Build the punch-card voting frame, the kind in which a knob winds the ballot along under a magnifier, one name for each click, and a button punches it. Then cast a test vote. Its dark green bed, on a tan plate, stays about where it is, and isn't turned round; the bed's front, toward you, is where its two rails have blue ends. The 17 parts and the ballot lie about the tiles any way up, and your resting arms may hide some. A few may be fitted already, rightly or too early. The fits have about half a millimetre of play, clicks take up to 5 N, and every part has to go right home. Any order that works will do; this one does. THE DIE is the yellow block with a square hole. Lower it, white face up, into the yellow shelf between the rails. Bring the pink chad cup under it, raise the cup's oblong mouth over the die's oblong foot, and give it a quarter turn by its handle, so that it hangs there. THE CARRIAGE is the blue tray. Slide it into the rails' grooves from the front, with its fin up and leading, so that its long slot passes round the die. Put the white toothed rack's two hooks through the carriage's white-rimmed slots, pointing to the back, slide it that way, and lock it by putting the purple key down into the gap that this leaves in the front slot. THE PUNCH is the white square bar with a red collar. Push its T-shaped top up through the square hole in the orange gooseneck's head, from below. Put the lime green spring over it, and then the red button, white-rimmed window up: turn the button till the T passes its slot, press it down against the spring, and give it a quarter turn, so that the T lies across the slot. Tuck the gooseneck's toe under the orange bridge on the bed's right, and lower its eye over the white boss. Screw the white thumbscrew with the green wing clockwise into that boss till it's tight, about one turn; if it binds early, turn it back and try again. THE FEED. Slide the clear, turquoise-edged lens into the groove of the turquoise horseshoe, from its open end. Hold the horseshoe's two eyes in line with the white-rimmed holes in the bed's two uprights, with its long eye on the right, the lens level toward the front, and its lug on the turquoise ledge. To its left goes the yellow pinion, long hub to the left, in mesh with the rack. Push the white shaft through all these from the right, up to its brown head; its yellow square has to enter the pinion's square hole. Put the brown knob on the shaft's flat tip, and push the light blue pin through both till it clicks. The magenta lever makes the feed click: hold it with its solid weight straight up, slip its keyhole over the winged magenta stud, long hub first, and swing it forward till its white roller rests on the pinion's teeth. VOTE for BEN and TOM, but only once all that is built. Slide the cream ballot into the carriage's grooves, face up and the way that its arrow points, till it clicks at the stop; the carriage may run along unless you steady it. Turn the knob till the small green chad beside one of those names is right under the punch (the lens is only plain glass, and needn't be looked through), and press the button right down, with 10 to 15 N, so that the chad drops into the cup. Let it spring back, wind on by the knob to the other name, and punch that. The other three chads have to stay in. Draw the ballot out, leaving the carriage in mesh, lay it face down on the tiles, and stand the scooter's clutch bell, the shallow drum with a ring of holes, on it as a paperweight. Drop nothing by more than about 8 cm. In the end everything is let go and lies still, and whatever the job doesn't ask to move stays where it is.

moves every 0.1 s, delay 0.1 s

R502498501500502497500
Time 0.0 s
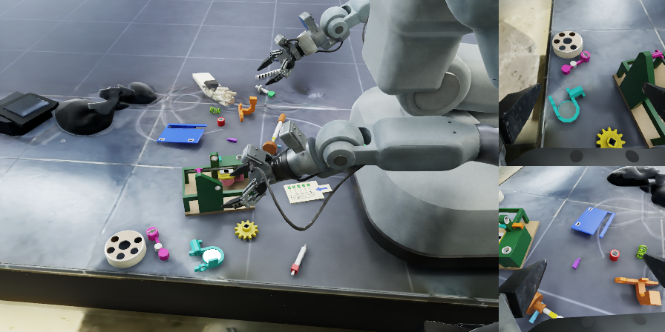C541 R508666554420557479473498596101e643576576 L484663423421560515514493599102e632612400

R503497501500504495500
R488502496500506493500
R474511493500509490500
R473506491499506493500
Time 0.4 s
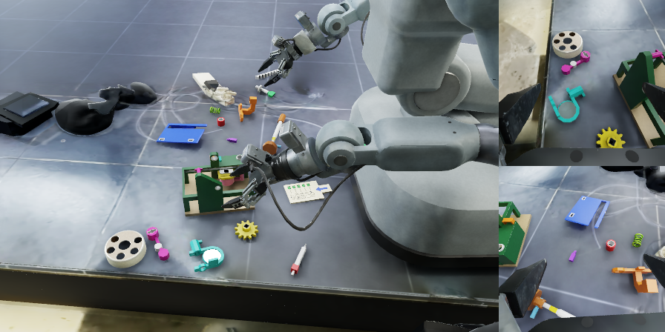C541 R505669554427567488484500599101e640581575 L484663423421560515514493599102e632612400

R472506490499504496500
R471513492500504495500
R467515491499504494500e462530503
R479510495499503497500e473514509
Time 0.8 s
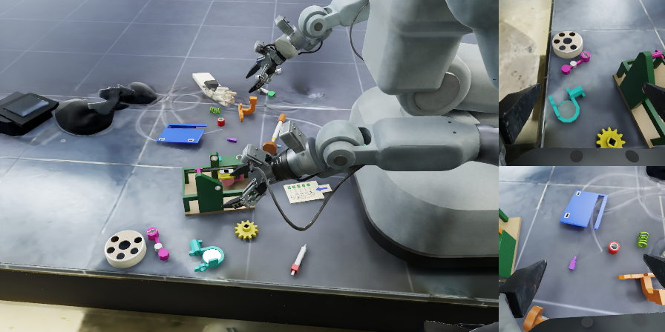C541 R492673550432573492490502600101e627594575 L484663423421560515514493599102e632612400

R479510496500502498500
R476518494500503495500
R467516492500504495500e458523501
R479510495500503497500e469507511
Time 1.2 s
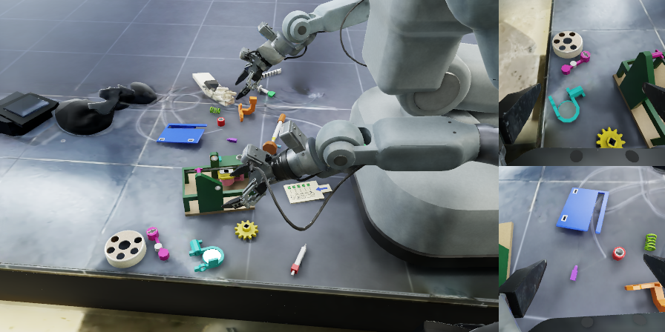C541 R483679547435576494495503600101e616601575 L484663423421560515514493599102e632612400

R480511497501502497500
R476517495500503495500
R468517492499503496500e458516496
R479511496500502498500e469503508
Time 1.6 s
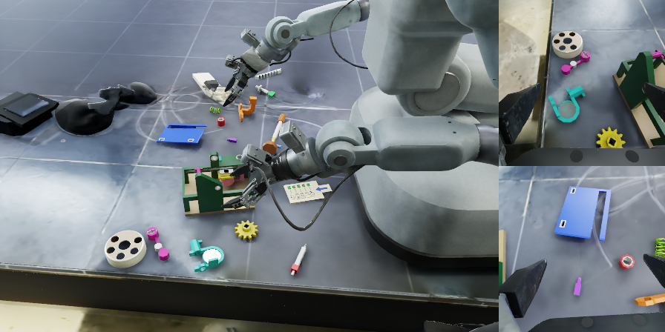C541 R474684545439579497499504600101e603607574 L484663423421560515514493599102e632612400

R481512498501502497500
R476517495501503495500
R468518493500504495500e456511491
R480512497500503497500e468499504
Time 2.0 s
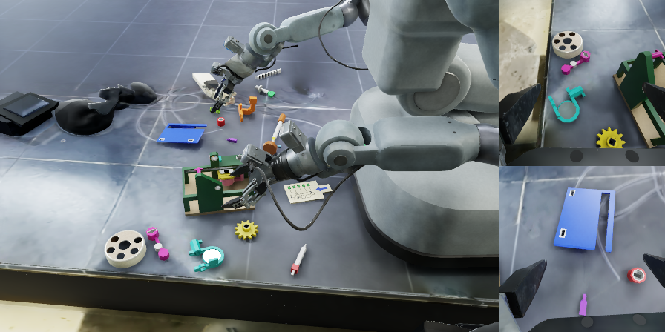C541 R464689542444583499504503600101e589610572 L484663423421560515514493599102e632612400

R481512500501503496500
R476518497500504494500
R468519493500504495500e455504487
R481513499501503497500e469496500
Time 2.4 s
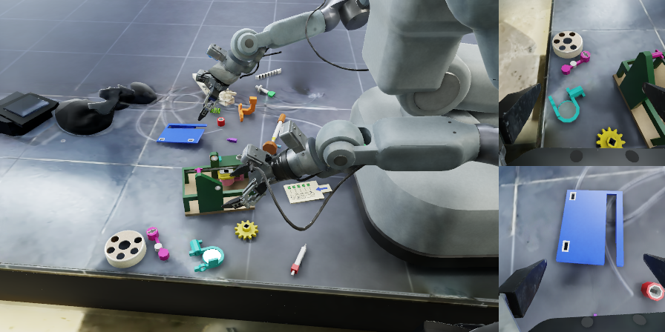C541 R453695540449586503510503600101e573612568 L484663423421560515514493599102e632612400

R485513500501503495500
R484517500501504493500
R480514496500504495500
R485513499500503496500
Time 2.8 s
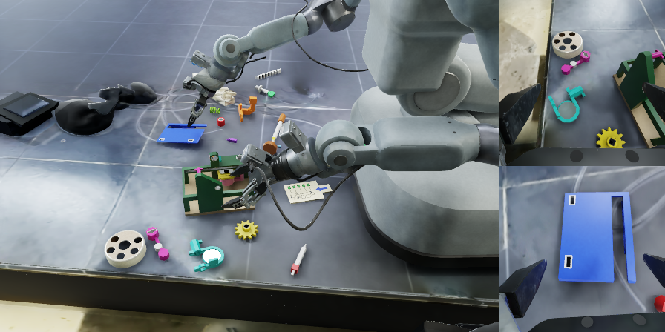C541 R447700539455589505514501599101e562611565 L484663423421560515514493599102e632612400

R489511501500503496500e474492499
R493507501500502497500e479490505
R494506504502501498500
R496508503501502498500
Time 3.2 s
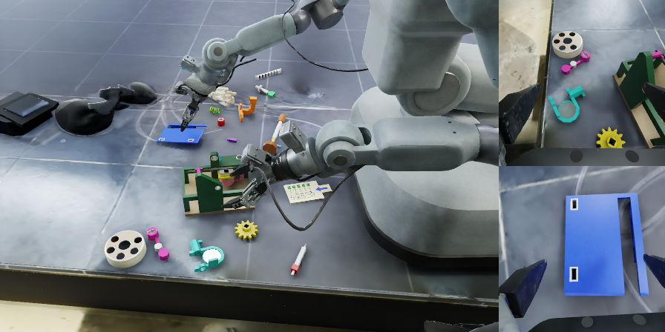C541 R443703538459591507518501598101e553609564 L484663423421560515514493599102e632612400

R496508500500502498500e485492502
R496506501e483489506
R495505505502501498500
R497507503501501497500
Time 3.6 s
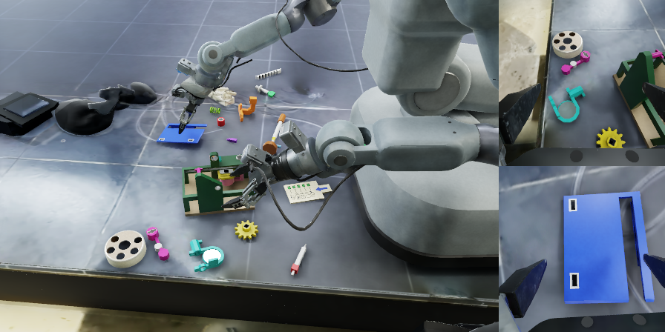C541 R441705539461592508520500598101e549607564 L484663423421560515514493599102e632612400

R498505500e488491503
R500502501e492492507
R500500505
hold
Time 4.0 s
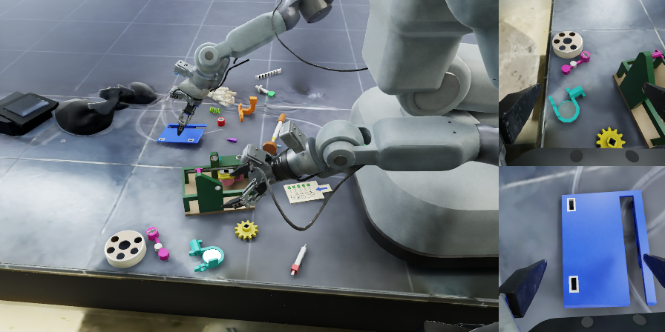C541 R441706538463593508520500598101e545605564 L484663423421560515514493599102e632612400

hold
R498506502
R496512503500501500500
R495516503
R495516502e485494495
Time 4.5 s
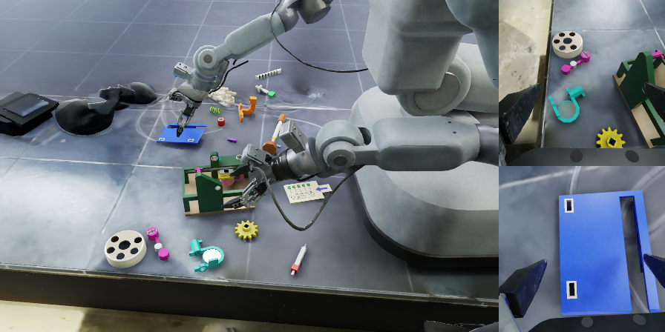C541 R439710539463592507520500598101e543604563 L484663423421560515514493599102e632612400

R496512503e486492499
R496509505
R497509503
R498508500
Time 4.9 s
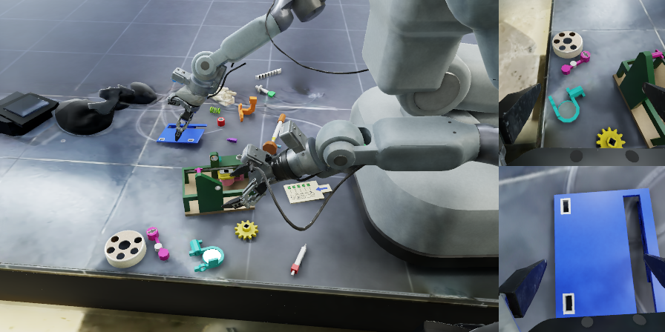C541 R438715540463593508521500598101e539603561 L484663423421560515514493599102e632612400

R498507500
R497507502e491495498
R498506501e490494499
R497505502
